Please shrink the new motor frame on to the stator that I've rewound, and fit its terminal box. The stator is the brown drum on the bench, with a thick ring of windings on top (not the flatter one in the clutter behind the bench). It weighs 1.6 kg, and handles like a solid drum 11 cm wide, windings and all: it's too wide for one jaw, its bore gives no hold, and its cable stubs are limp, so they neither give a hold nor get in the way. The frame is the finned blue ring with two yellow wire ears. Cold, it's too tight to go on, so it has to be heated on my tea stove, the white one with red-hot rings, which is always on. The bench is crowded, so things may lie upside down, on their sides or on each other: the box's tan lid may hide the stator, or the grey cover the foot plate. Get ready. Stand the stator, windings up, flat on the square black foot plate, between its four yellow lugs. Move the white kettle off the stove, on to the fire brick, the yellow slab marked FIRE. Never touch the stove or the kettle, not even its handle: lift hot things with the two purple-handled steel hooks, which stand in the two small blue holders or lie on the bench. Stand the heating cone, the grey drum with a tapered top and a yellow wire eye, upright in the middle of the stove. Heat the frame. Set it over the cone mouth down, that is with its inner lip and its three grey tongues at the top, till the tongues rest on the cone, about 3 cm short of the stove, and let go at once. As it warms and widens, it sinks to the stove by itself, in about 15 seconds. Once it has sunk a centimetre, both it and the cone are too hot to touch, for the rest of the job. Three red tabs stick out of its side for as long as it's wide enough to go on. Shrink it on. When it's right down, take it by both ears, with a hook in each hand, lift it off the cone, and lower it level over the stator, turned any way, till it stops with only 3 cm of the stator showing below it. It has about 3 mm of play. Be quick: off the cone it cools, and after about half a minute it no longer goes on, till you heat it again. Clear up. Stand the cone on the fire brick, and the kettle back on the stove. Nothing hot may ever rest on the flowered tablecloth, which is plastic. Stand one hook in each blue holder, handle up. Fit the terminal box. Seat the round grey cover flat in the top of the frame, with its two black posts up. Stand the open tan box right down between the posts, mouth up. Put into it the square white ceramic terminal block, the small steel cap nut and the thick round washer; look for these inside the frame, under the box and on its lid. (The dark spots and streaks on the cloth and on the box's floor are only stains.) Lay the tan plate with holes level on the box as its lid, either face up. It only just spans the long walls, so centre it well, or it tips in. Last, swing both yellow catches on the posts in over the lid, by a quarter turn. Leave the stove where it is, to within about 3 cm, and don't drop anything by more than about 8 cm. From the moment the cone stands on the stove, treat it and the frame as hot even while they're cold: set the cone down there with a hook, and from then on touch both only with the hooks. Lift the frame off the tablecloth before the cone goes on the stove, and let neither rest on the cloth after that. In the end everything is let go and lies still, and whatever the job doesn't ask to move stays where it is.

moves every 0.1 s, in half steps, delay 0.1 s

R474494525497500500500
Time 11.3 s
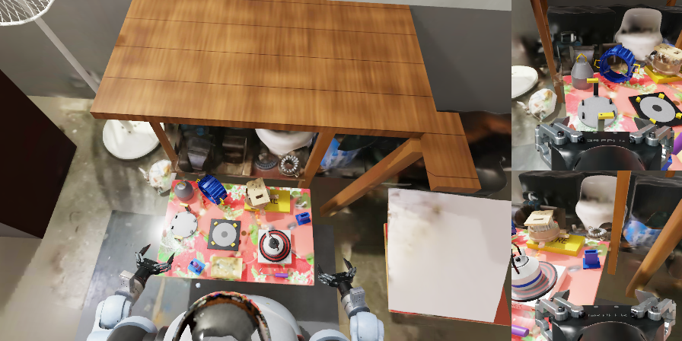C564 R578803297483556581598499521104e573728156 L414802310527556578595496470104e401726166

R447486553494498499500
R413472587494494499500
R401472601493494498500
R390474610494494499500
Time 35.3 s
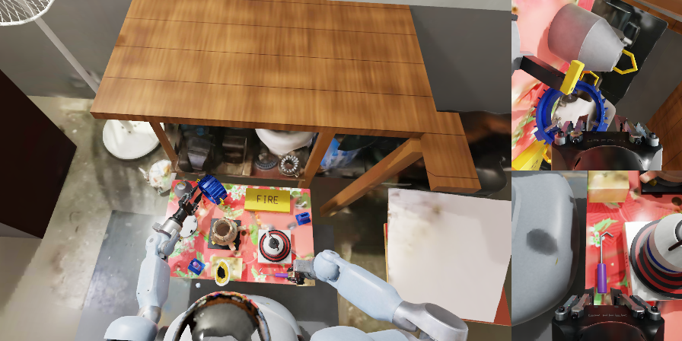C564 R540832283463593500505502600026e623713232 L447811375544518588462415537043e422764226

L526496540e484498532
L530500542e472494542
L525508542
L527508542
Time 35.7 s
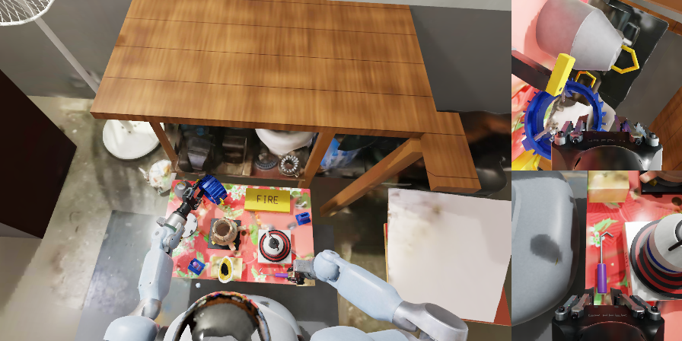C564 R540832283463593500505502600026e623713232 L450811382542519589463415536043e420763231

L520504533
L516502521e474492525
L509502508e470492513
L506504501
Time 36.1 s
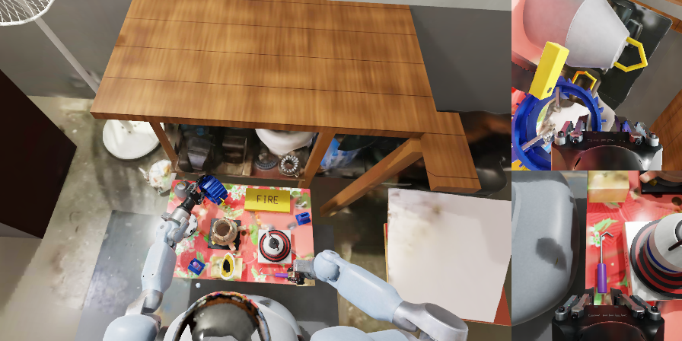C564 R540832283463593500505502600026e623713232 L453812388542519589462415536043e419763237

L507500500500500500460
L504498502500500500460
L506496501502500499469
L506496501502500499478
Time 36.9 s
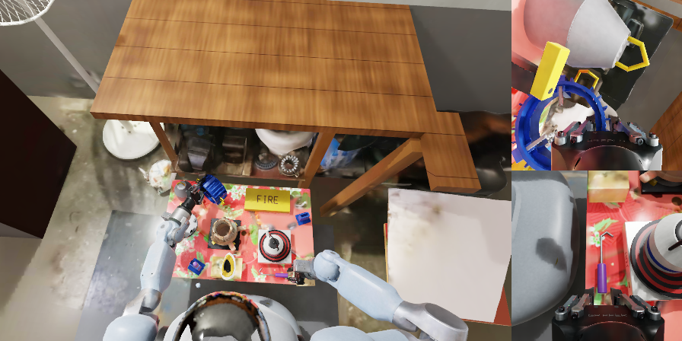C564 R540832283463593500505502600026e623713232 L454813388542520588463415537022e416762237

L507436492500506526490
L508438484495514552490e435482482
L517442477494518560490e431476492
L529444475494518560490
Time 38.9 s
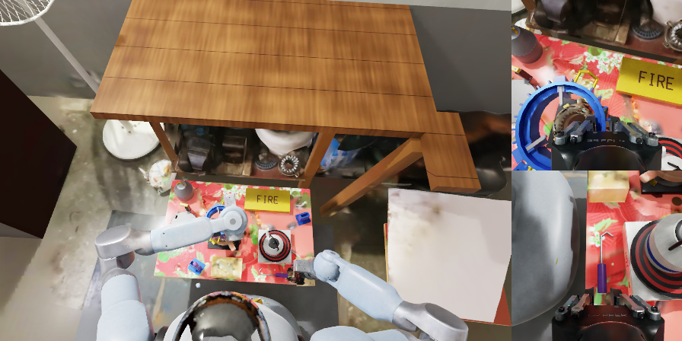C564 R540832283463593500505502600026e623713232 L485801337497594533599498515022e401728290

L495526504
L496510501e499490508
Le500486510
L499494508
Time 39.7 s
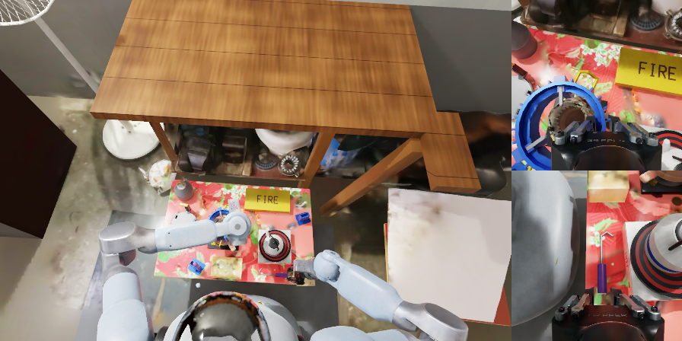C564 R540832283463593500505502600026e623713232 L486805336496594533599499513022e403726292

L498498504
hold
hold
hold
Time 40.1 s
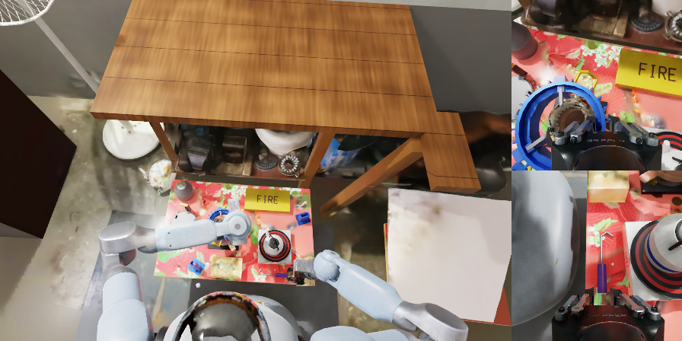C564 R540832283463593500505502600026e623713232 L485805336496594533599499514022e403726292

hold
L494510502502498499490
L490520503
L490526497e492486506
L495528494e497480512
L497518500
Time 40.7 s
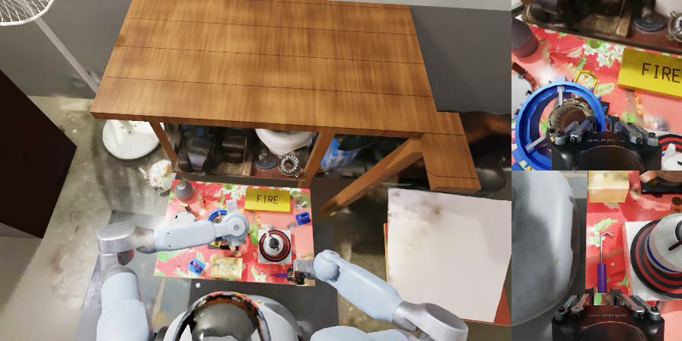C564 R540832283463593500505502600026e623713232 L484808336496594534599498515022e402726292

L497514500
L500508497499500498521
L499508498500498500521e500490507
L499506498500500500518e502490509
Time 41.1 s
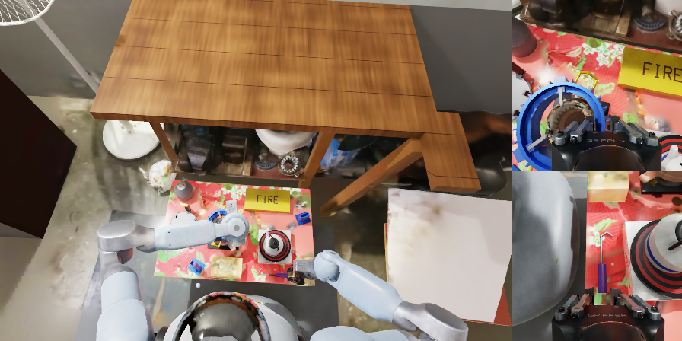C564 R540832283463593500505502600026e623713232 L484810337496594534599498515030e402724293

L501506494498502501505
L501506492
L501506492
L502506493
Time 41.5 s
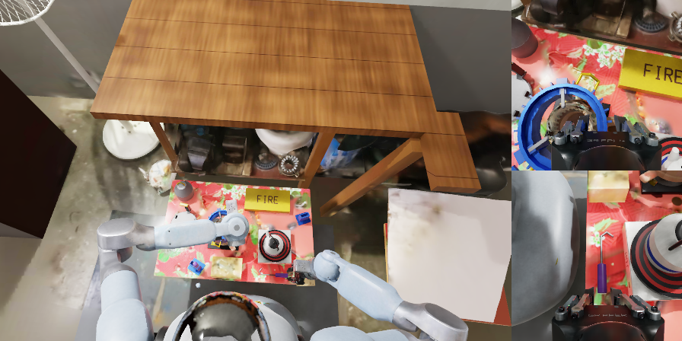C564 R540832283463593500505502600026e622713232 L484810337496594534599498515041e402723294

L501504494
L500504497
L500502497
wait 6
R491524502
R482546503
R484542499
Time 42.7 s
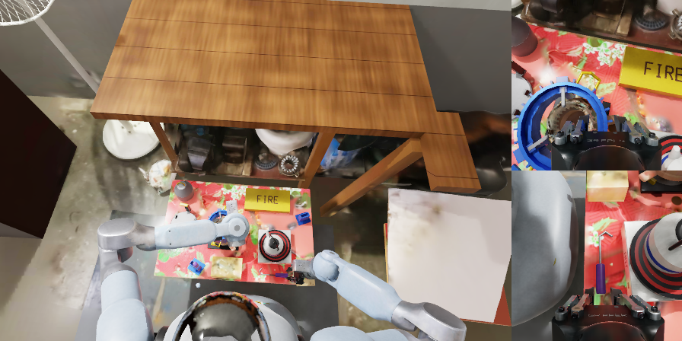C564 R539834284463593500505501600026e622715232 L484810337496594534599499515041e402723294

R496524498 Le501474517
R501510502 Le501474517
R497504500 L498498504
R497502500500500500474
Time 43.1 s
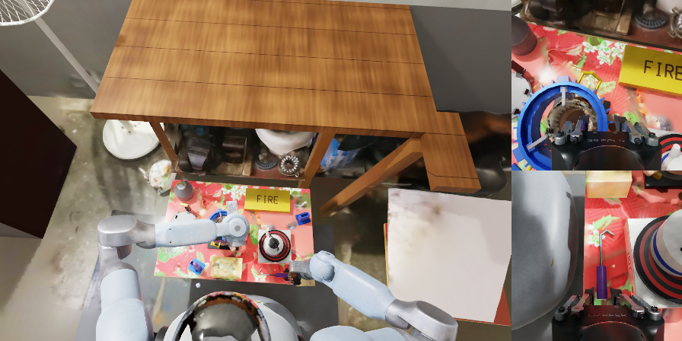C564 R538838283463593500505502600026e620718233 L484811336496594533599499515041e402720296

R498502501500500500474
R500502500500500500483
R500502500500500500484
R502502499500500500484
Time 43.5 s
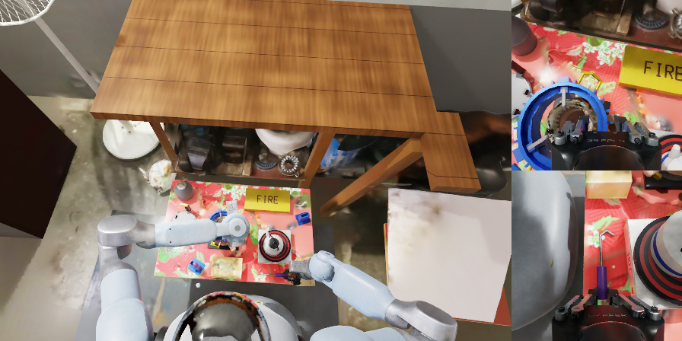C564 R537838284463593500505502600017e620718233 L484811336496594533599499515041e402720296

R502480499 L501478502
R502458499 L500456503
R508416514517484499490 L499426506
R517386532534468499490 L495412506e486440524
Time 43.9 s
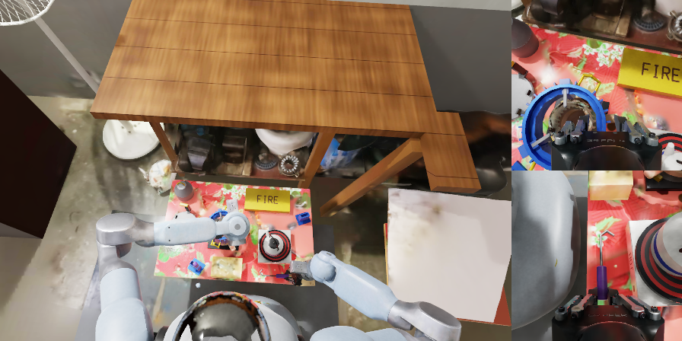C564 R538834283464593501503500600017e622714232 L484805336496594533599499515041e401717297

R522370539548456496490 L471416469490510500493e457426513
R519368541555448493490 L438428436478520504493
R516372543563440487490 L418458409484526502494
R513380546568436480490 L419476401498528497500
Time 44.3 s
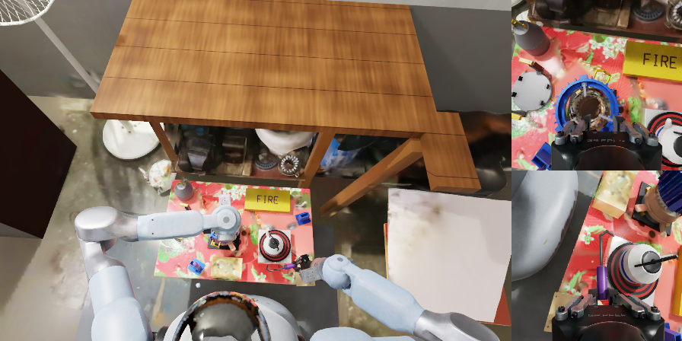C564 R546811292466591522469467589017e629696225 L476791328497597524600501506036e392706296

R504392545569436475490 L412502383512530496500e385460409
R500402546570438469490 L416514378521530494500e385466387
R493412543568442460490 L416530368532528493500
R489420541567446456490 L417540369542526493500
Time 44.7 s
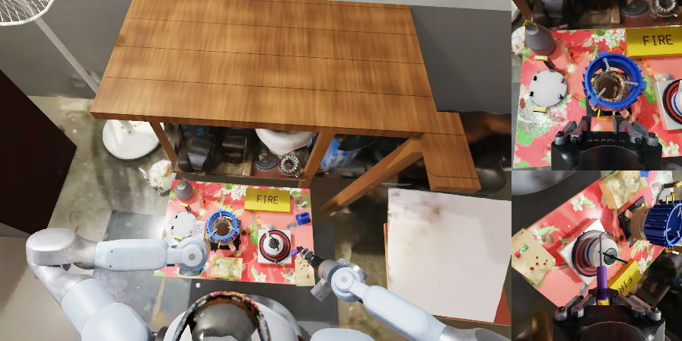C564 R549790304468579553427444539017e631681218 L460790311506592538599499486034e370699278

R477432543566452452490 L418566361555526490500e427494347
R479448544565456447490 L416584358570526489500e456522377
R460476543564460443490 L435586383558522490500e482540421
R461502548564466438490 L456584400545522493500e498550451
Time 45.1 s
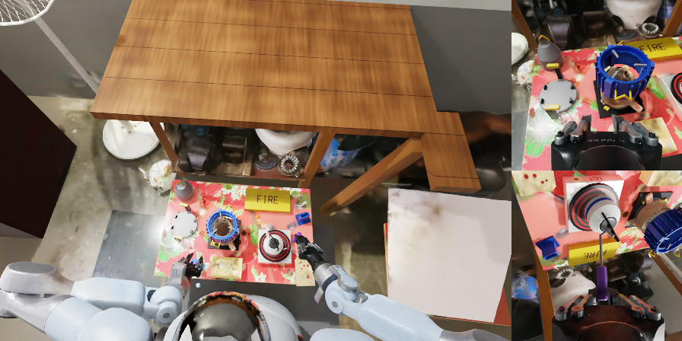C564 R546776316472557577405472486017e630684218 L448797300515575565597501477034e360700259

R460526526541480461490e483610513 L474564417522518496500e501536472
R468540507518492481490e480588500 L480544447501506502500
R489528499505500494490 L495508494
R500508500
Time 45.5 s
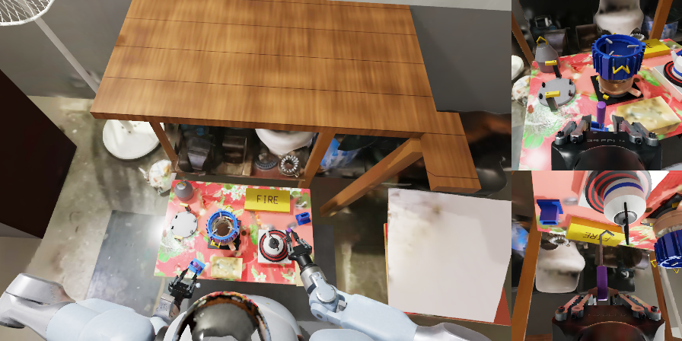C564 R539780321473544586405501470017e628701221 L444807289522564573595503469034e359705254

R504498502
R502496503
R502496503
R502496503
R501496502
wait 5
R490498497
R480496493498500501490
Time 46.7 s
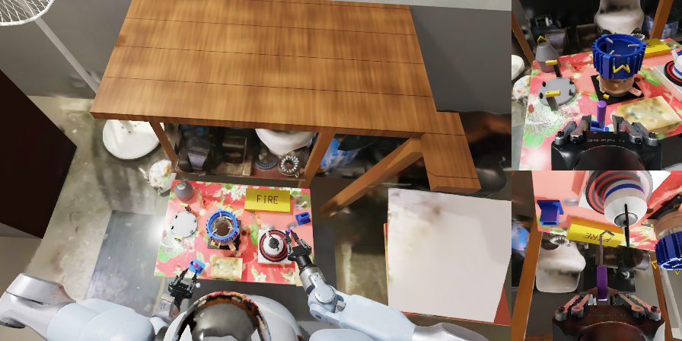C564 R539780321474543586405502470017e627702221 L444807289522564573595503469034e360705254

R463498488
R457500483
R461496482
R469488486
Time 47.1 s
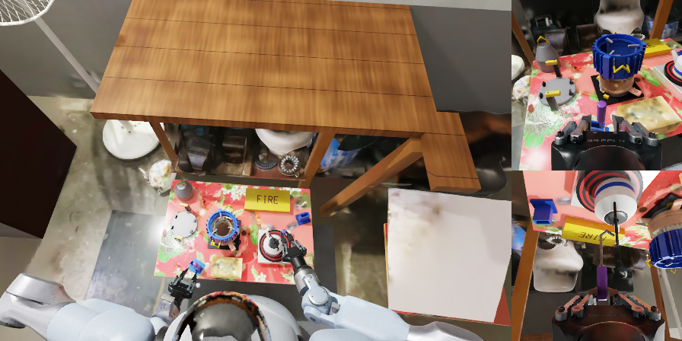C564 R533779319474543586404501471017e626706222 L444807289522564573595503469034e360705254

R482478493
R489474496
R497476500
R498478501
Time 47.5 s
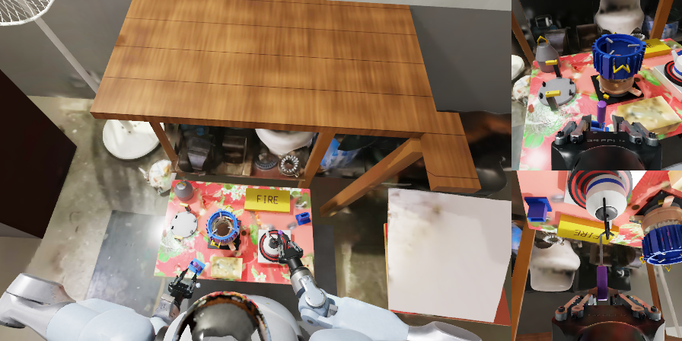C564 R530776318473544586405500470017e626706222 L444807289522564573595503469034e360705254

R498478501
R498476501
R499466511
R500462520
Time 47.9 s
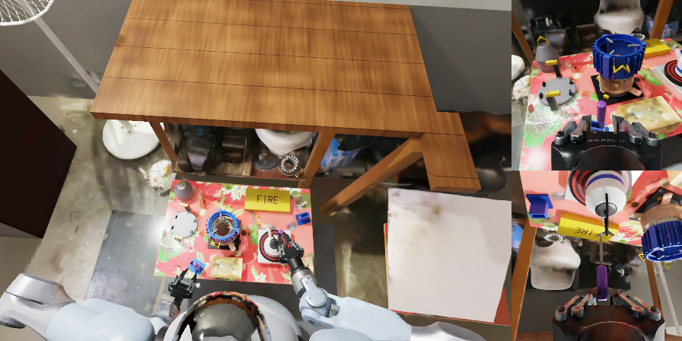C564 R531772317474545585404501470017e627704222 L444807289522564573595503469034e360705254

R503466546
R504472565
R510478585
R514482593
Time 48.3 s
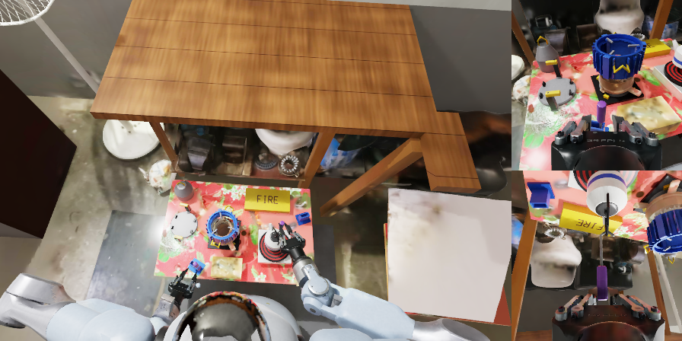C564 R532768326473545585405500470017e627704224 L444807289522564573595503469034e360705254

R518486605
R518488612e484542528
R521492615e479548531
R522498614
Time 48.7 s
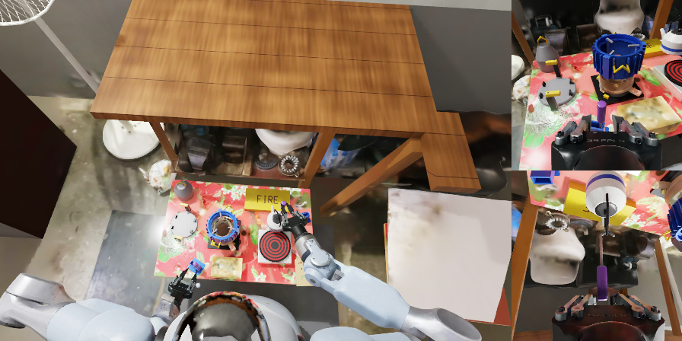C564 R534767346473545585405500469017e624709230 L444807289522564573595503469034e360705254

R522508604
R522508597
R517516581
R515516572
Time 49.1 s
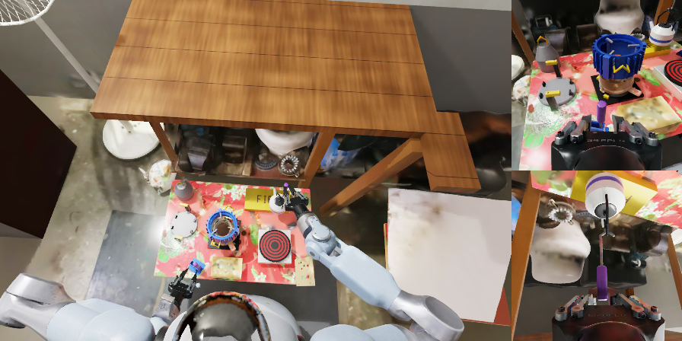C564 R538769364473544585405500470017e620717237 L444807289522564573595503469034e360705254

R510518553
R509520541
R504520522
R500516510
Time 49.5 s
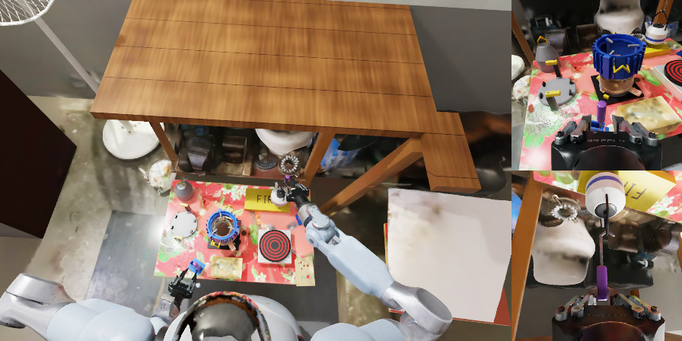C564 R540774373474544586405501470017e617720242 L444807289522564573595503469034e360705254

R497514502
R493516500
R496520498
R498520497
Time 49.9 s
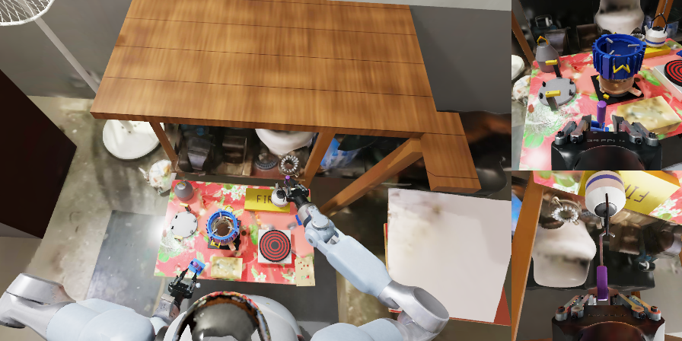C564 R540777374474544586404501470017e616722242 L444807289522564573595503469034e360705254

R498530494
R498538494
R514536499e495512491
R530524507e500504490
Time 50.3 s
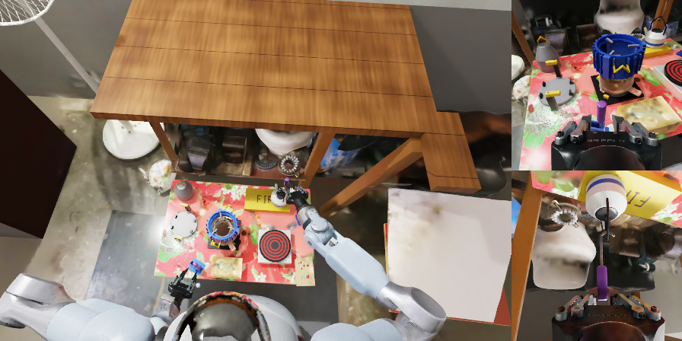C564 R540782373473543586405501470017e615723242 L444807289522564573595503469034e360705254

R537508512
R533504510
R516502505
R507502502
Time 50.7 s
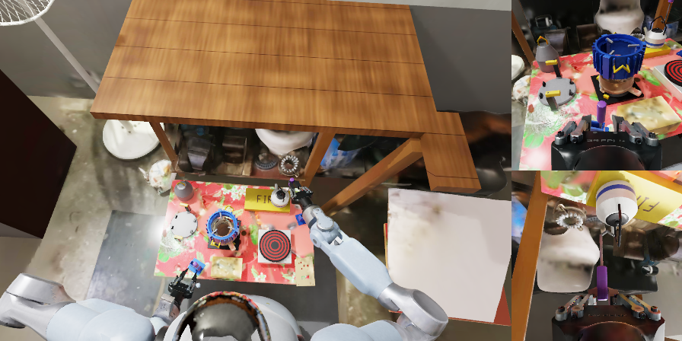C564 R546784375473544586405501470017e616723240 L444807289522564573595503469034e360705254

hold
hold
L506506511
L511514524503502500500
L514520535
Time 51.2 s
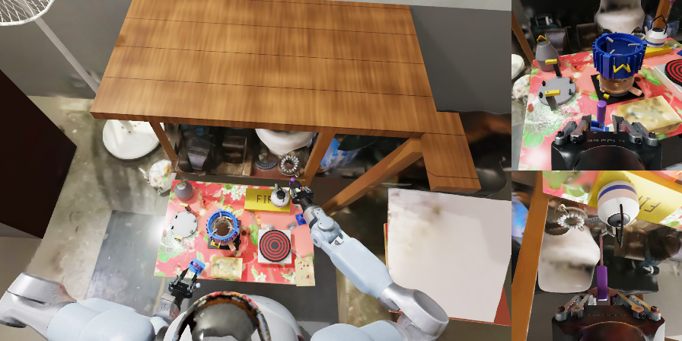C564 R546784375473544586405501470017e616723240 L444808290522564573595503469034e360706254

L508526534
L507518525
L503510518
L502504509
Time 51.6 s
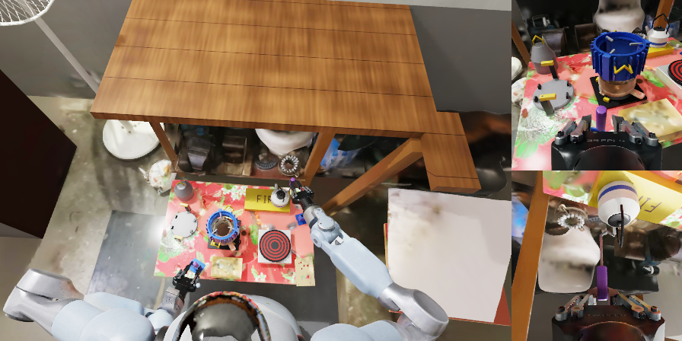C564 R546784375473544586405501470017e616723240 L446812295523563574595503468034e362709257

L501500504
L501500502500500500466
L501500502500500500466
L501500502500500500477
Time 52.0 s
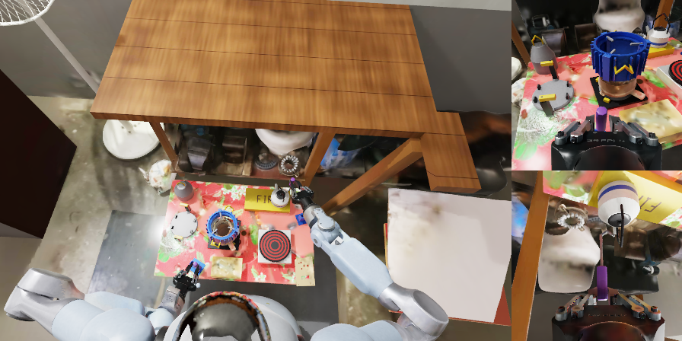C564 R546784375473544586405501470017e616723240 L446812296523563574595503468020e362709257

L500500500500500500483
L500500500500500500483
L500500500500500500483
L500474500
L500448500
L500432500
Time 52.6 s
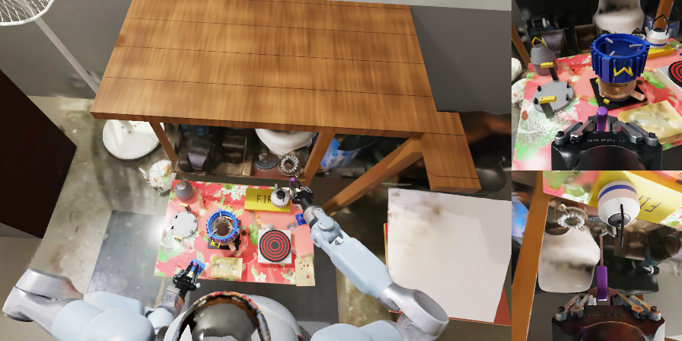C564 R546784375473544586405501470017e616723240 L446809296523563574595504468017e361707256

L502432499e475458464
L497436512500504500490e471446456
L494442525499508498490
L480444576497522500490
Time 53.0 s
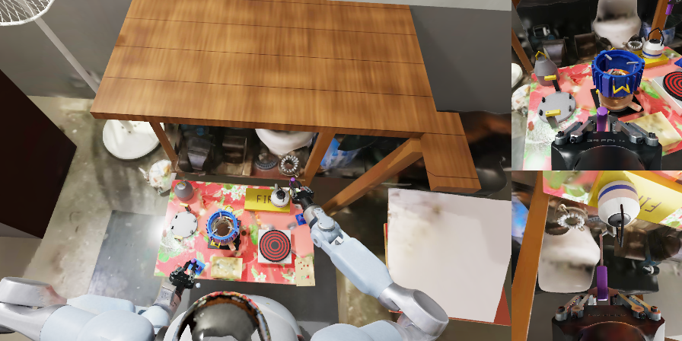C564 R546784375473544586405501470017e616723240 L446797297524564573594503466017e356697249

L470442619496534501490
L453440655501536502490
L451450659502538503490
L444462660504538502490
